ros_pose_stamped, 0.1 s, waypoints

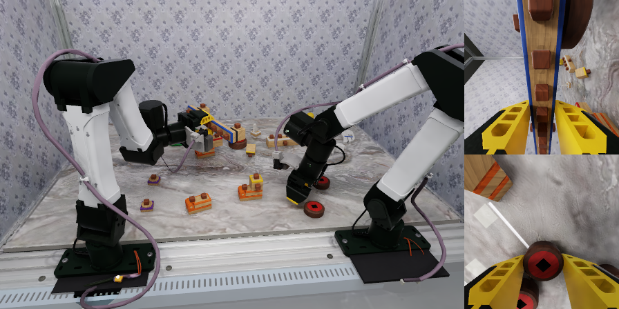R 179 -160 17, 16 20 -97, 78 -63 0, 51. L 333 75 167, 47 -88 0, 0 -1 -100, 31. Camera -441 78 510, 86 -8 -50, -9 -100 0
right_pose: {position: {x: 0.1785, y: -0.1595, z: 0.0173}, orientation: {x: -0.895, y: -0.428, z: -0.116, w: 0.055}}
right_gripper: {position: 0.0512}
left_pose: {position: {x: 0.3330, y: 0.0748, z: 0.1668}, orientation: {x: -0.174, y: 0.684, z: -0.688, w: 0.170}}
left_gripper: {position: 0.0313}

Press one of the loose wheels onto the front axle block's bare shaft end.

right_pose: {position: {x: 0.1786, y: -0.1595, z: 0.0282}, orientation: {x: -0.895, y: -0.428, z: -0.117, w: 0.053}}
right_gripper: {position: 0.0108}
left_pose: {position: {x: 0.3331, y: 0.0747, z: 0.1669}, orientation: {x: -0.174, y: 0.685, z: -0.685, w: 0.174}}
left_gripper: {position: 0.0000}
